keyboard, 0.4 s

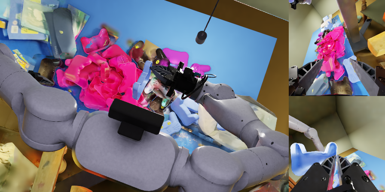R 27 1326 302, -90 -11 43, 34 45 83, 2. L -368 1522 260, 77 64 1, -41 50 -77, 73. Camera 1699, 0 99 15, 100 0 0

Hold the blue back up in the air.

R> f1 x2
